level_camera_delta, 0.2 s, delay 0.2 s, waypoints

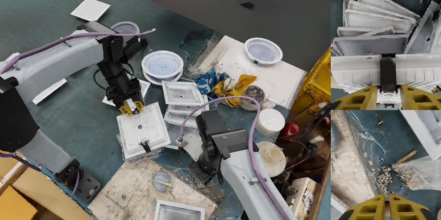R 106 609 106, -10 99 -2, 74 9 67, 4. L -97 542 277, 29 89 -34, 94 -20 28, 24. Camera 689, 0 89 45, 100 0 0

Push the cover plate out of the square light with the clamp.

R560530450487512472496 L530470530531486470476
